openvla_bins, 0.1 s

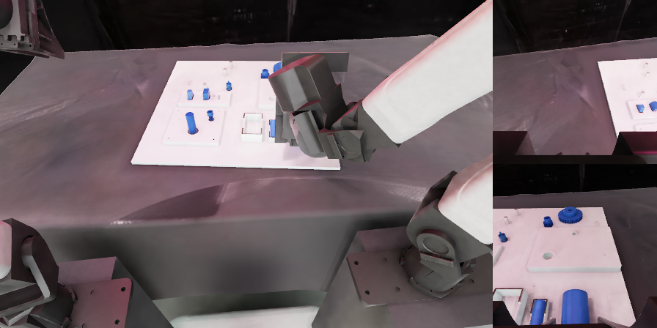R 101 -67 560, 4 -38 92, 100 1 -4, 47. L -326 -184 482, 15 -19 97, 99 9 -13, 26. Camera 393, -3 -68 -73

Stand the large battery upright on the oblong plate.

128 128 128 128 129 128 161 128 128 128 128 128 128 91
